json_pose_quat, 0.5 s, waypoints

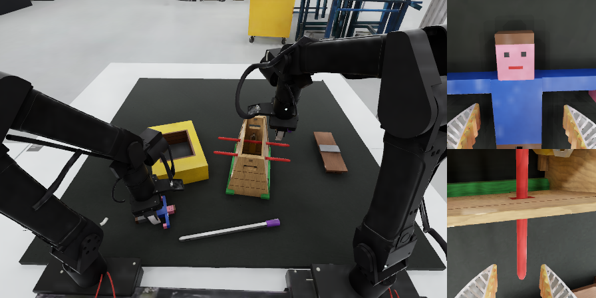R 353 -142 149, 25 -3 -97, 96 -13 25, 25. L 168 191 16, 3 -13 -99, -95 -31 1, 51. Camera -208 -4 563, 76 3 -65, 4 -100 0
{"right": {"position": [0.353, -0.142, 0.149], "rotation": [0.093, 0.746, 0.654, 0.083], "gripper": 0.025}, "left": {"position": [0.168, 0.191, 0.016], "rotation": [0.042, 0.808, -0.585, 0.050], "gripper": 0.051}}

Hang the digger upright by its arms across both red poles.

{"right": {"gripper": 0.026}, "left": {"position": [0.170, 0.189, 0.016], "rotation": [0.041, 0.815, -0.576, 0.053], "gripper": 0.009}}
